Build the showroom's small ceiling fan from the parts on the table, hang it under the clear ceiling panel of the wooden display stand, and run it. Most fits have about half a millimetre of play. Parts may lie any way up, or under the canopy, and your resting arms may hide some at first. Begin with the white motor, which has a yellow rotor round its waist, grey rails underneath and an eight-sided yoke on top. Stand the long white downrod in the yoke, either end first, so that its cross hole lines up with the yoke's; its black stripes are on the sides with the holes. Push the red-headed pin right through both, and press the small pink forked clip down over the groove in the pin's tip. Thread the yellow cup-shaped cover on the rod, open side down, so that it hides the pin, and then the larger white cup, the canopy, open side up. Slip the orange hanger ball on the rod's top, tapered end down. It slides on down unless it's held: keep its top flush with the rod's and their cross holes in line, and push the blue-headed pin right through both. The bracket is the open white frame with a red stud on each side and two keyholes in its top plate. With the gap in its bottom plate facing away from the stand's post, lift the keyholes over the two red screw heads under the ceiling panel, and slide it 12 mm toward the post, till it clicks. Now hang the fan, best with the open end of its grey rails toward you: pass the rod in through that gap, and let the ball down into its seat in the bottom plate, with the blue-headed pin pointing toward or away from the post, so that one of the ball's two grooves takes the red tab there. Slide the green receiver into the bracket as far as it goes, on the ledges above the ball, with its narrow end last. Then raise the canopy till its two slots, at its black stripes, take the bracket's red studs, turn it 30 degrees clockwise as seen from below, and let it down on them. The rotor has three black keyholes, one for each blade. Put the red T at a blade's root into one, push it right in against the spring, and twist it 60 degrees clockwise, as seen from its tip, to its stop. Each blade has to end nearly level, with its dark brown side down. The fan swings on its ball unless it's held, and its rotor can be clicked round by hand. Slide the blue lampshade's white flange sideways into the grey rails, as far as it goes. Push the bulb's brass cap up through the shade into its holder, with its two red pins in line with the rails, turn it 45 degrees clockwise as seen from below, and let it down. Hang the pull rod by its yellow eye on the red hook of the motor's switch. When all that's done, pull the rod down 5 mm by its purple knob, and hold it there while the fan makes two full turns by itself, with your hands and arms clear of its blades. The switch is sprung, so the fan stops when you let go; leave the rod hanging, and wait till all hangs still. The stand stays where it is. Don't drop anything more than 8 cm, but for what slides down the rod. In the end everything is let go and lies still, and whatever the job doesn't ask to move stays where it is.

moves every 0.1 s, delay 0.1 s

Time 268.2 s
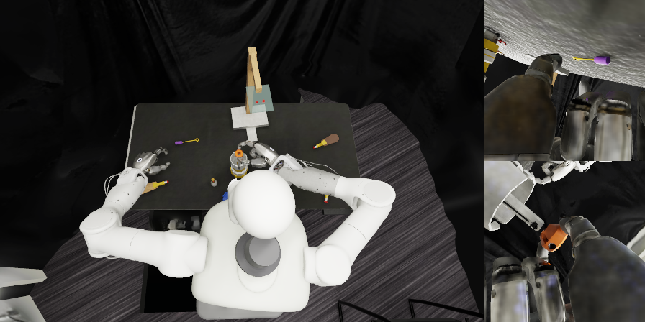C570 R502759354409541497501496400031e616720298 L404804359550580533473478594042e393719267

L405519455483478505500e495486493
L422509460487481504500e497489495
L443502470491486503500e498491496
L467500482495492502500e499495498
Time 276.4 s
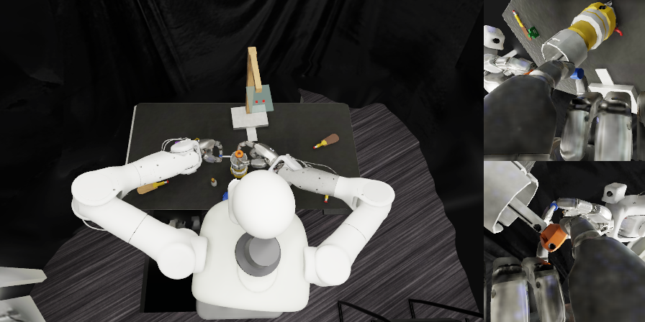C570 R502760354409541497502496400031e615720298 L480764352553583483488527596010e402681289

R500502500
R500503500
R500504501
R500503501
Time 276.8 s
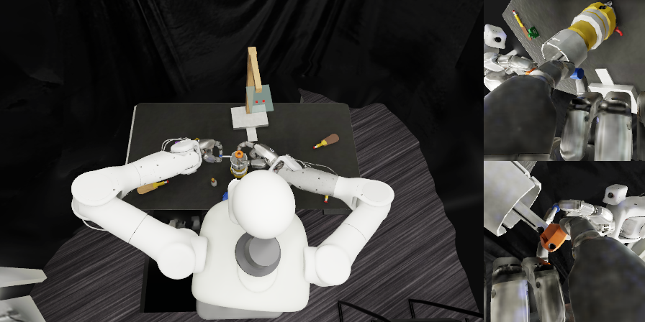C570 R502761354409541497502496400031e615721298 L480764352553583483488527596010e402681289

R500503500
R500503500
R500504500
R500503500
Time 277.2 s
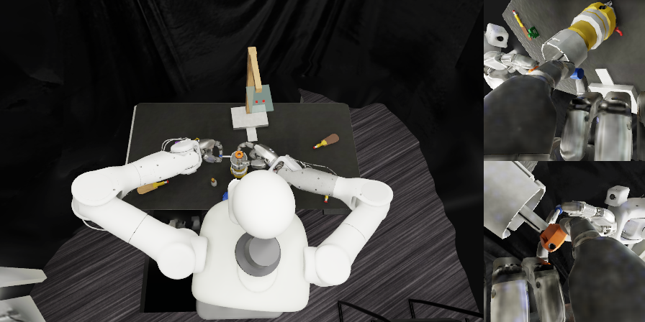C570 R502763354409541497502496400031e615721299 L480764352553583483488527596010e402681289

R500503500
R500503500
R500504500
R500503500
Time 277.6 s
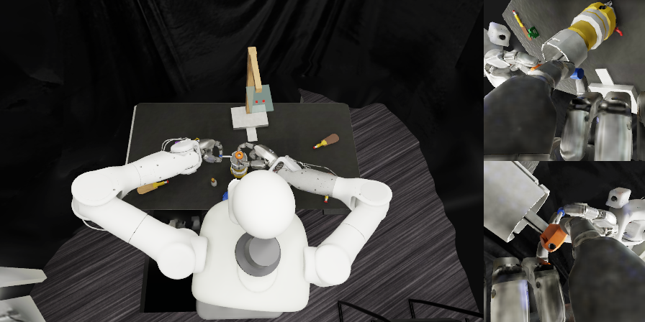C570 R502764354409541497502496400031e615722299 L480764352553583483488527596010e402681289

R500503500
R500503500
R500504500
R500503500
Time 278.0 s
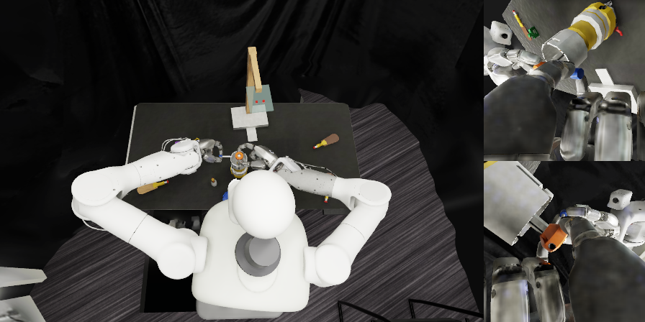C570 R502766354409541497502496400031e614723299 L480764352553583483488527596010e402681289

hold
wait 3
L502499500499499502494
L504499500499498503494
L505499499499497503494
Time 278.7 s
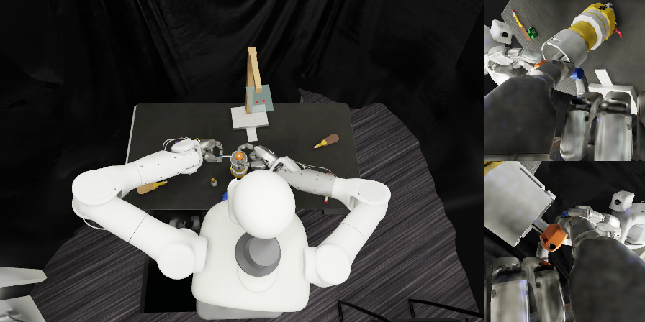C570 R502766354409541497501496400031e614723299 L481764352552584483487527595010e402681290

L504499499499497502494
L503500500499498502494
L503500500e510487507
L504500500e510486506
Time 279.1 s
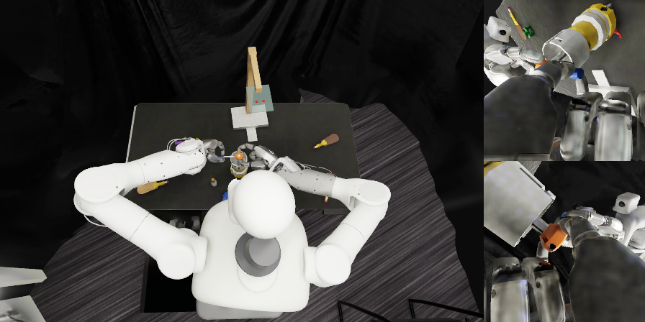C570 R502766354409541497501496400031e614723299 L483764352550585483483529594010e404679292

L504499501
L503500500
L502500500
L502500500e508491504
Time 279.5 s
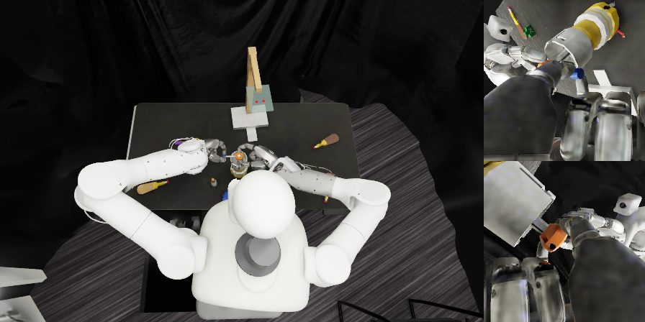C570 R502766354409541497501496400031e614723299 L484763352550585484483528594010e407675294

L503500500e510488505
L504500501
L503500500
L503500499
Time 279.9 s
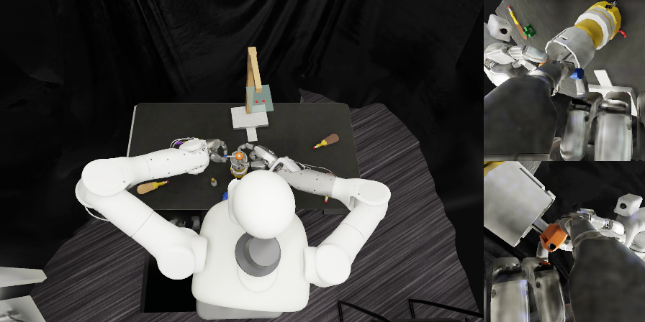C570 R502766354409541497501496400031e614723299 L486763352550585484482528594010e410672296

L503500500
L503500500e510490504
L503501500e511489505
L503500500
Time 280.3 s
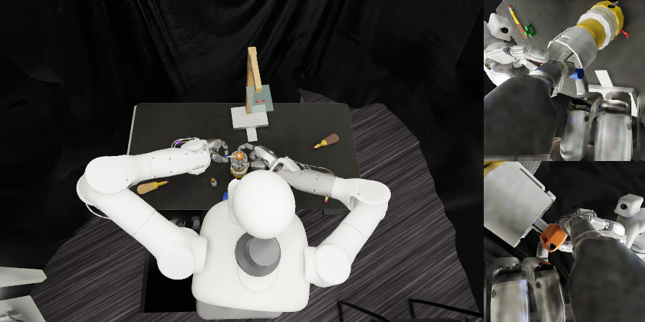C570 R502766354409541497502496400031e614723299 L487763352550585484482529594010e412671297

L502500500
hold
Le504496501
Le504496501
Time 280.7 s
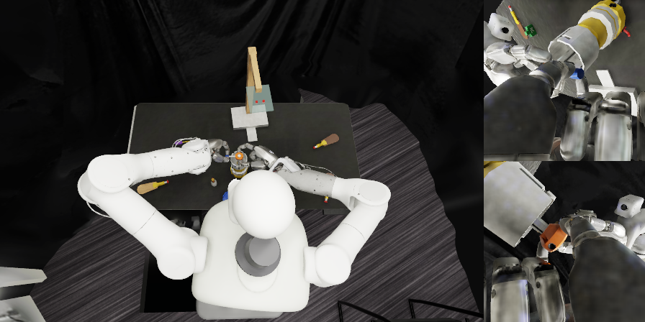C570 R502766354409541497502496400031e614723299 L488763352550585484483528594010e413670298

hold
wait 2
L502500500
L505500500
L505500500
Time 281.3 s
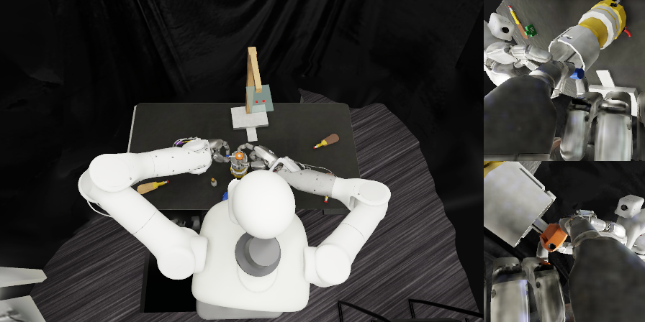C570 R502766354409541497502496400031e614723299 L488763353550585484483528594010e414669298

L505500500
L503500500e509492503
L503500500e510491503
L504500500
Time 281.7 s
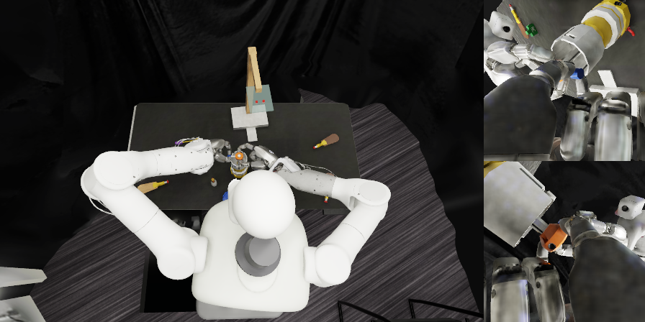C570 R502766354409541497502496400031e614723299 L490763353550585484482528594010e417667300

L503500500
L503500500
L504500500
L503500500
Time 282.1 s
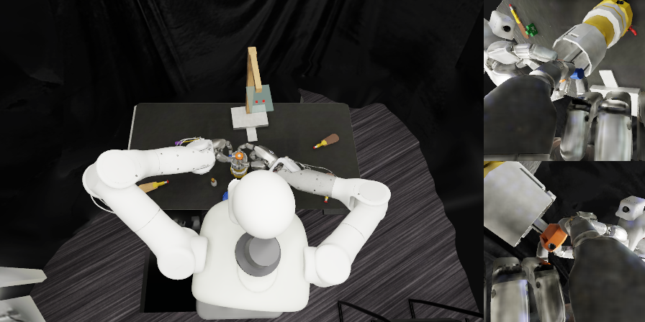C570 R502766354409541497501496400031e614723299 L491763353550585484482528594010e418666301

L504500500e509494503
L505500500e511493504
L504500499
L504500499
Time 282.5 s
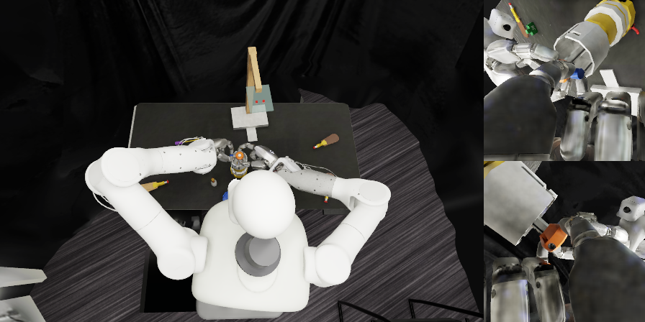C570 R502766354409541498501496400031e614723299 L493763353550585484482528594010e421665302

L504500499
L503500500
L503500500
L502500500
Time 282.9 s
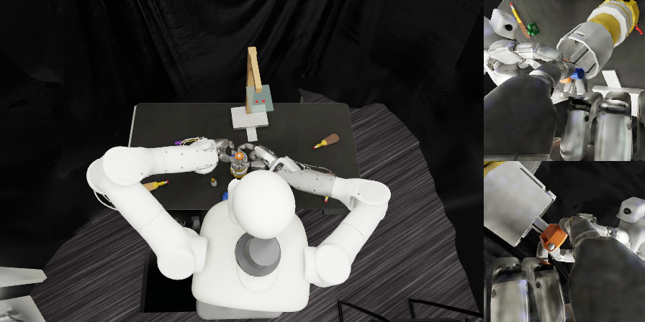C570 R502766354409541497501496400031e614723299 L494763353550585484483528594010e422665302

hold
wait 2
R500500500499501500519 L500500500500501500521
R500500500499501500519 L500500500500501500521
R500500501500500500516 L500500500500500500513
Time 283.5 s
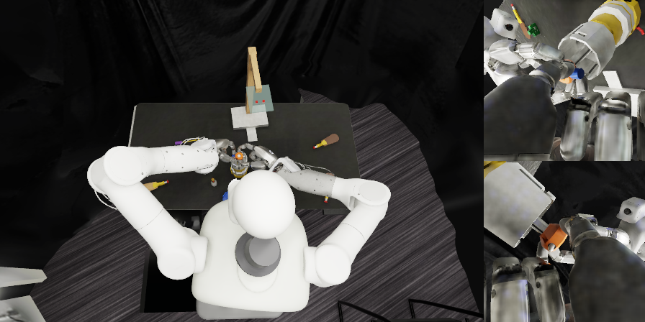C570 R502766354409541497501496400037e614723299 L494763353550585483483529594017e422665303

hold
hold
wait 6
L496496502
L492492504
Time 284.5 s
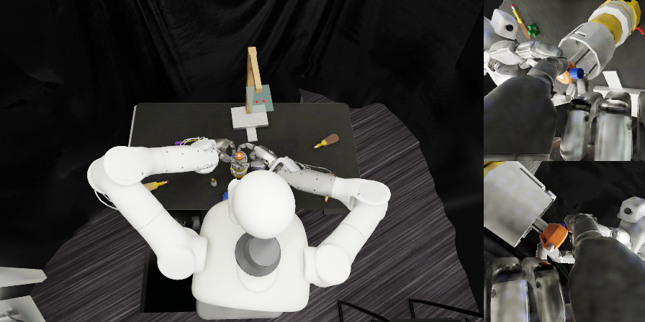C570 R502766354409541497501496400044e614723299 L494763353550585483483529594025e422665302

L491490505
L495494503
L495494503
L492492504
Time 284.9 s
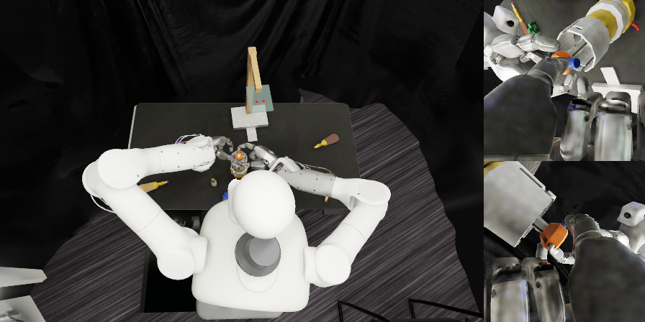C570 R502766354409541497501496400044e614723299 L491760354550585483483529594025e420663300

L491490505
L495494503e500495496
L498497501e502496499
L498498501
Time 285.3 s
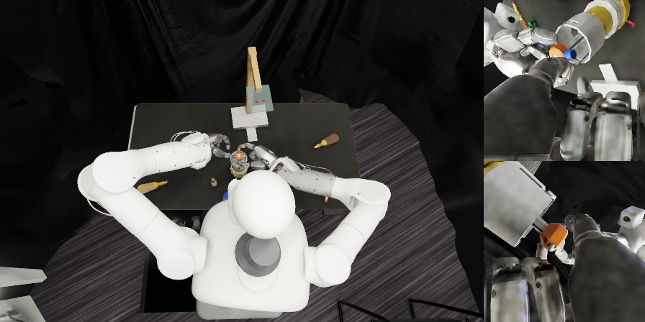C570 R502766354409541497501496400044e614723299 L488757356550585483483529594025e418662297

L499499501
hold
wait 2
R504495500
R509491500
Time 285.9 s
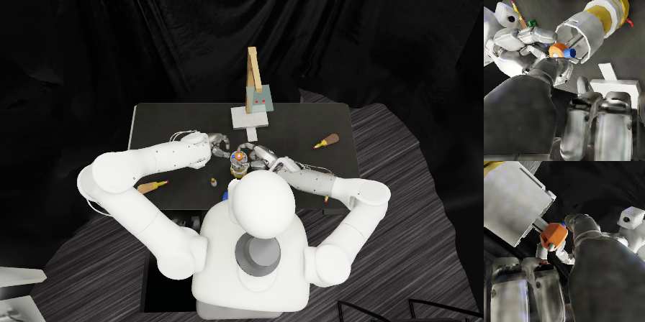C570 R502766354409541497501496400044e615723299 L488757356550585483483529594025e418662297

R511491501
R510491500
R510490500
R509491501
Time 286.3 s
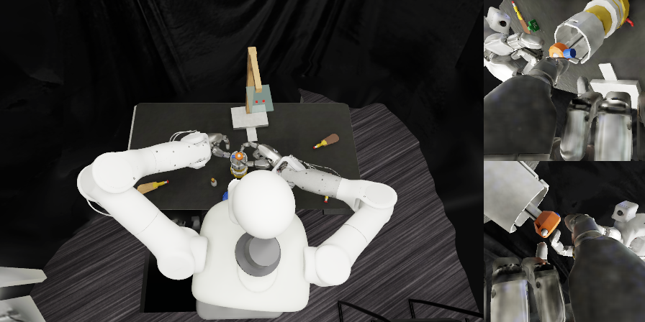C570 R506762354409541497501496400044e618721296 L488757356550585483483529594025e418662297

R506494501500500500527
R505495500500500500527
R503497500500500500513
hold
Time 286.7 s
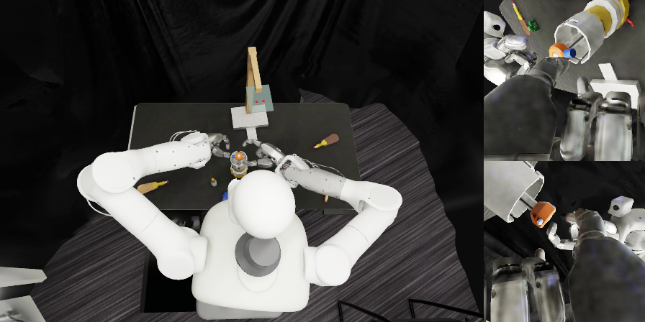C570 R509759354409541497501495400069e620719294 L488757356550585483483529594025e418662297

hold
hold
R505505498501500498500e503501497
R519521493502501495500e509504488
R536542485503501492500e516507476
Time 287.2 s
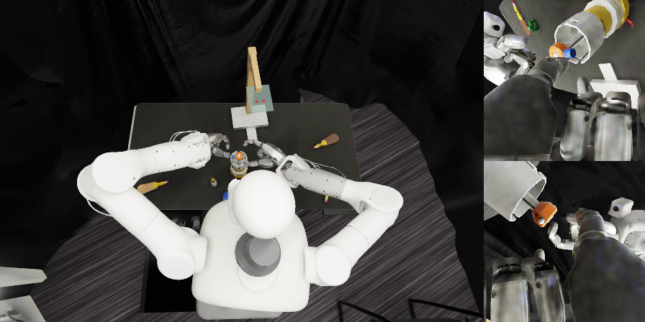C570 R511761354410543498501497400070e621719292 L488757356550585483483529594025e418662297

R549555475504501489500e521509466
R555561463503500486500e522507459
R555561452502498485500e521504455
R550556445500497487500e517502455
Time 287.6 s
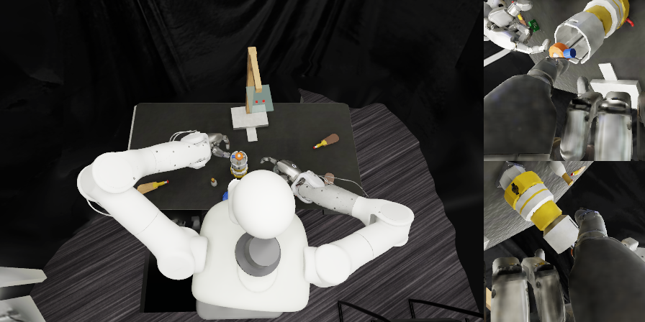C570 R532785341419559500502502400070e630722278 L488757356550585483483529594025e418662297

R542547445499497489500e513499460
R531533454499497491500e509498468
R518518472499498495500e505498480
R507506490e501499493
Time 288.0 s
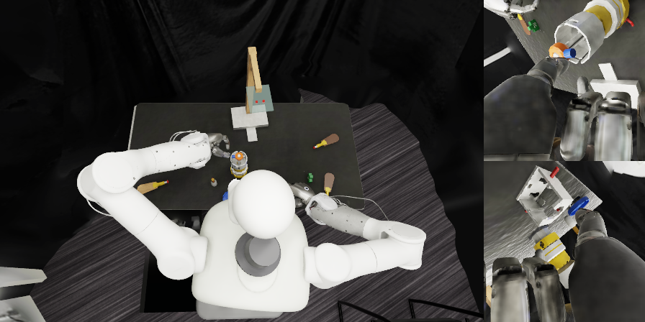C570 R549803320430571496507501400070e636722263 L488757356550585483483529594025e418662297

R501501498
hold
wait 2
R497505500
R494510500
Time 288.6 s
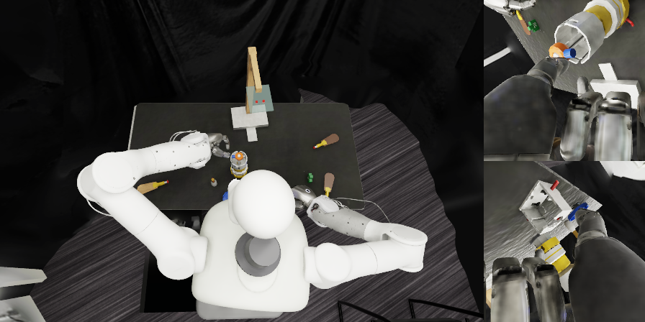C570 R550804319430571496507501400070e636722262 L488757356550585483483529594025e418662297

R493512499
R495509499
R496508500
R496509500
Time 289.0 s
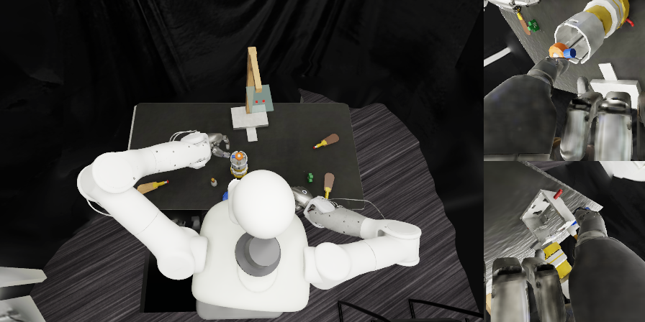C570 R547809318430571495508501400070e634725266 L488757356550585483483529594025e418662297

R497506500
R498504500500500500491
R499503500500500500491
R499502500500500500488
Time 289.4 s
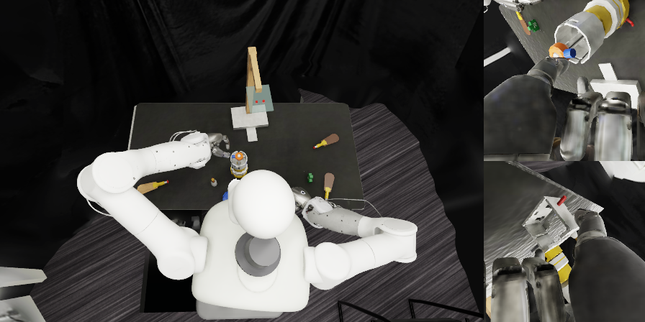C570 R546811318430571495508501400067e633726268 L488757356550585483483529594025e418662297

R499502500500500500492
R499502500500500500460
R500501500500500500460
R500500500500500500460
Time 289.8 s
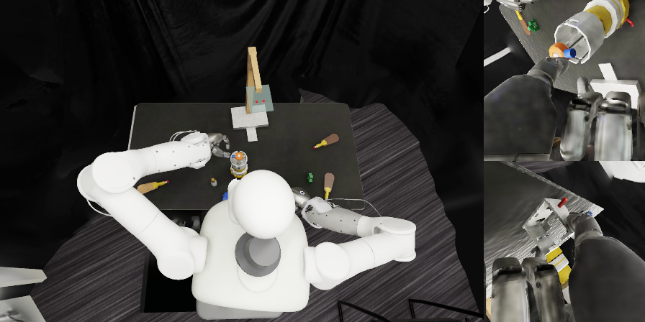C570 R546812318430571495508501400050e633727268 L488757356550585483483529594025e418662297

R500500500500500500460
R501500500500500500460
R501494500
R500488500
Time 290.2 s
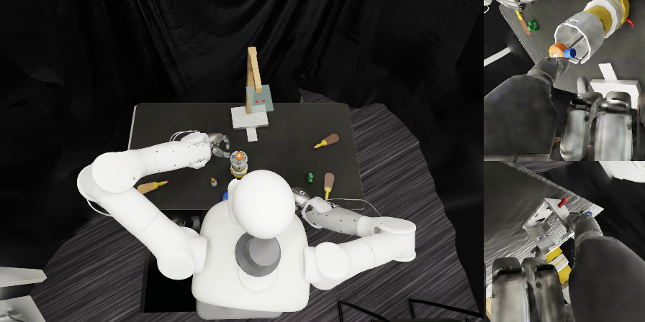C570 R546811318430571495508501400050e633726268 L488757356550585483483529594025e418662297

R500487501
R500487501
R500486500
R501487500
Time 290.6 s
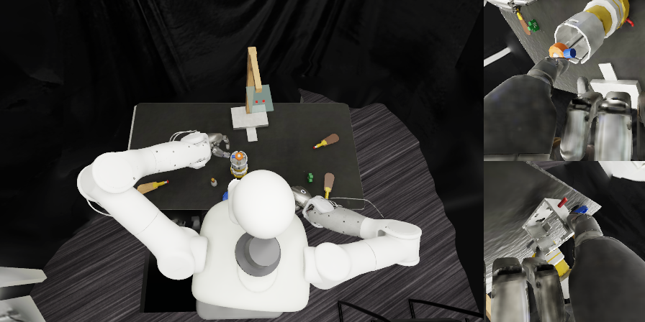C570 R546806318430571495508501400050e635724265 L488757356550585483483529594025e418662297

R501493501
hold
hold
hold
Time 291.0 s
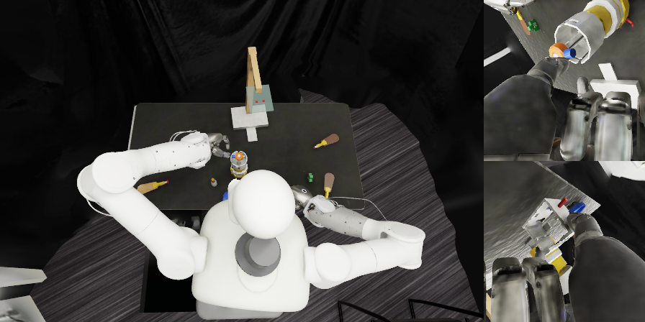C570 R546803318430571495508501400050e635723263 L488757356550585483483529594025e418662297

R500499502500501500490e500500500
R501498508499503501490e499501502
R502496517497506503490e499502504
R502493524496509504490e498502506
R502491530495511505490e498503507
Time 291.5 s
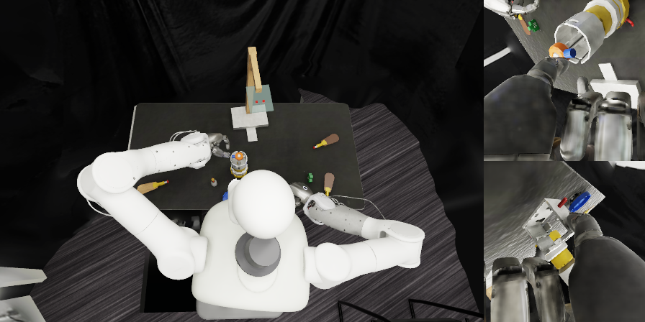C570 R546802324428569498501498400050e635723265 L488757356550585483483529594025e418662297

R502488535494513507490e497504508
R502486537492514509490e497503509
R503484538491515510490e496504510
R502482539491515512490e496504510
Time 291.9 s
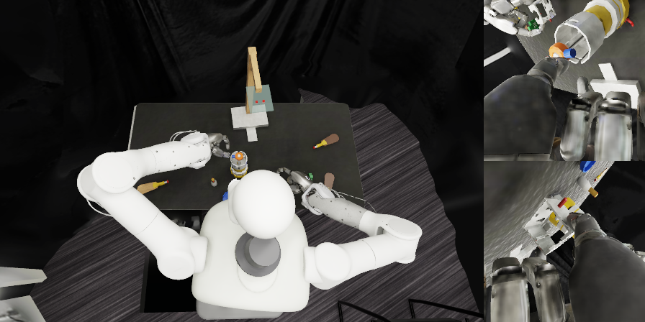C570 R547796339421560507481486403050e633725268 L488757356550585483483529594025e418662297

R501481539491515513490e495505511
R500480537490515514490e495505510
R500479534490513515490e495504510
R500478531491512515490e495504509
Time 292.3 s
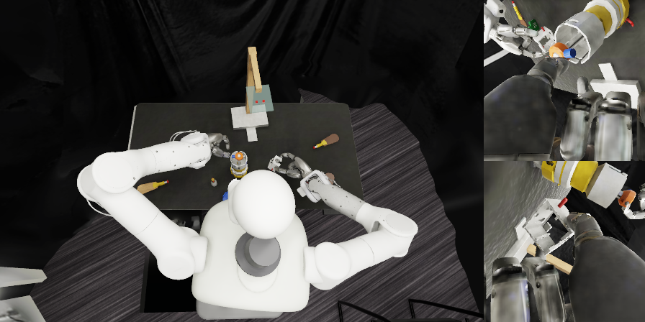C570 R547787356413545518464465414050e631727273 L488757356550585483483529594025e418662297

R499479528491511514490e496504508
R498481523492509514490e496504507
R498482519493507513490e496504506
R498485516494505510490e497503505
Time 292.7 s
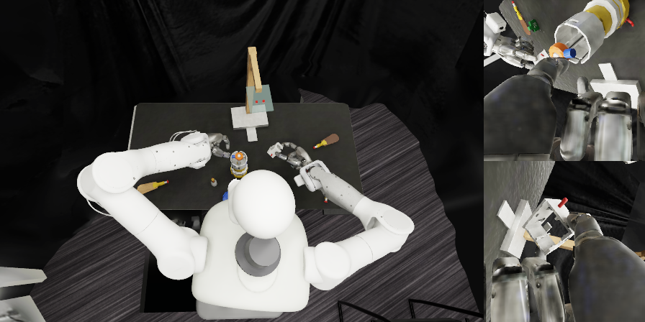C570 R547779367408529527461445426050e629728276 L488757356550585483483529594025e418662297

R498490511496504508490e498502504
R499494505497502505490e499501502
R500498502e500500500
hold
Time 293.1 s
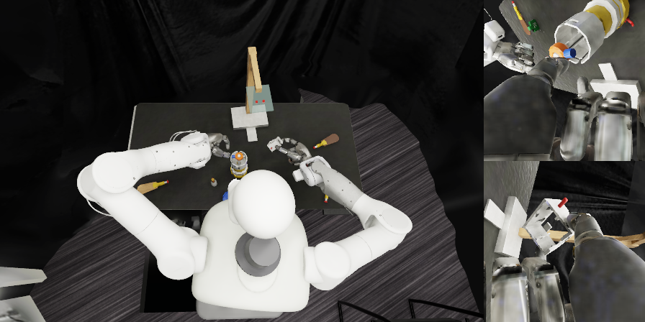C570 R546775371407521530463437431050e629729277 L488757356550585483483529594025e418662297

hold
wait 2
R498499500e500501501
R494497501498501503490e498503502
R488495502496501508490e496506505
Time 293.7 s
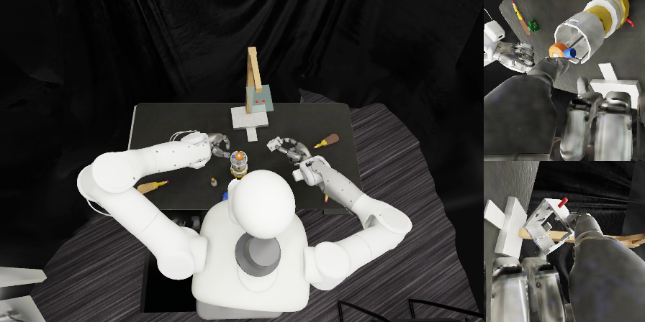C570 R545774371407521530464436432050e628730278 L488757356550585483483529594025e418662297

R481493503493501511490e493509507
R475490503491501514490e491511509
R471488503490501518490e489514509
R469485503488500521490e487516509
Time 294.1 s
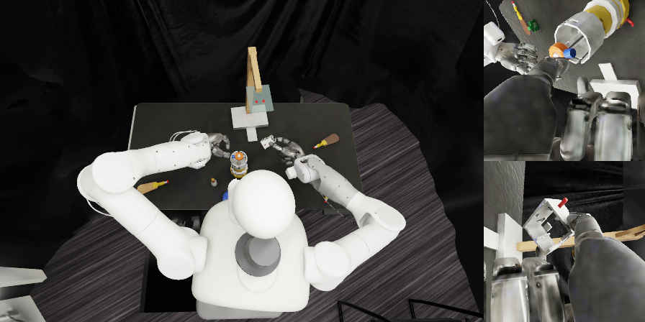C570 R536771372405506530476423441050e625734281 L488757356550585483483529594025e418662297

R466481501485500523490e486518509
R465477501484500526490e484520508
R466475500483499528490e482522507
R468472500483498530490e480523505
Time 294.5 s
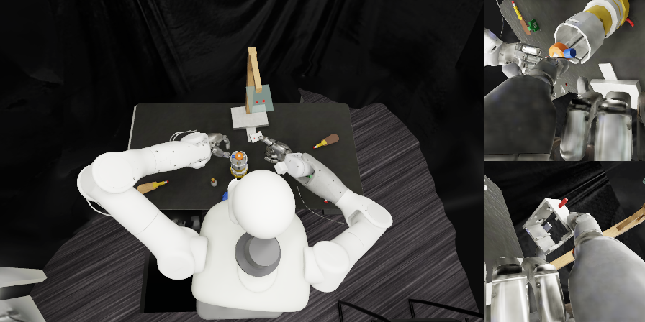C570 R521761372408478533509408463050e618742284 L488757356550585483483529594025e418662297

R472469501482497531490e478524503
R478466501482497532490e478524501
R484465502482497533490e478524499
R491466504483497533490e477523497
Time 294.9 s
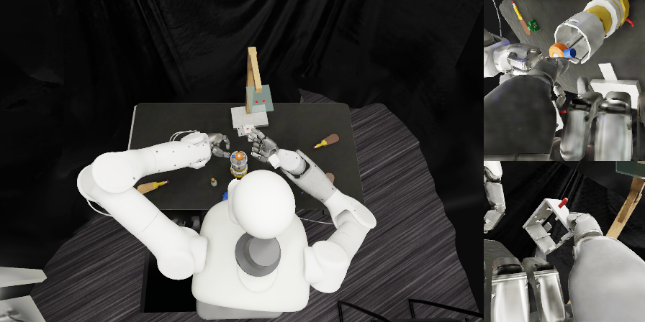C570 R510747372425447541554416491050e609752285 L488757356550585483483529594025e418662297

R499468505484498533490e477522495
R505471506485498532490e478520494
R510475507486497530490e479518493
R515479508488498528490e480516493
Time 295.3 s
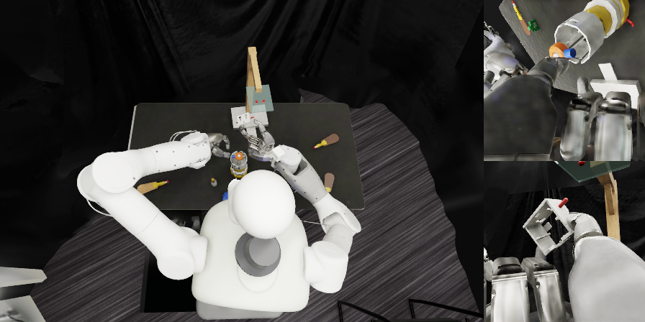C570 R510732375455430555587453511050e599762282 L488757356550585483483529594025e418662297

R517484508490499525490e482514493
R517488507492499522490e485511493
R516492506493500518490e488509494
R512495504495500512490e491506495
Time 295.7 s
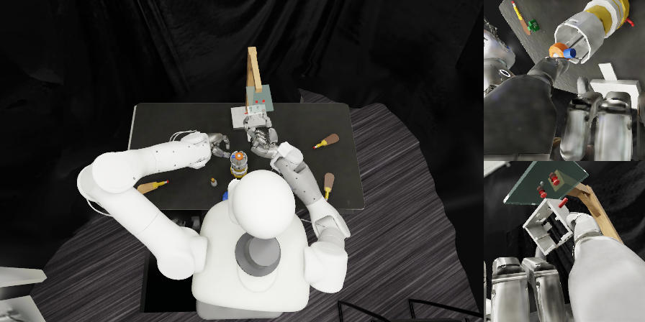C570 R517726378480427566598489518050e592767279 L488757356550585483483529594025e418662297

R507498503498500507490e495503498
R502499501e498501500
hold
hold
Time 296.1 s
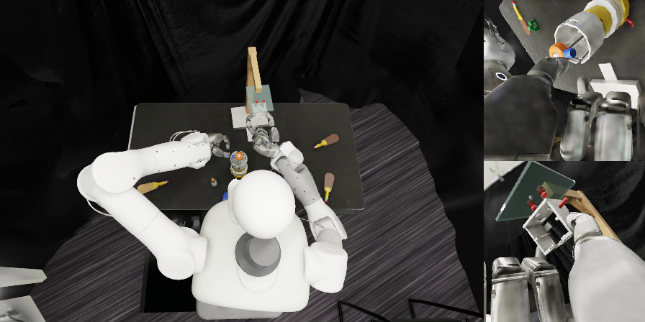C570 R520724379487428568598499518050e590769278 L488757356550585483483529594025e418662297

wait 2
L504498499499501498500e498503500
L516494497498502491500e491511501
L527487495497503482500e483522501
L531478496497503476500e477531498
L527467500498501471500e473536494
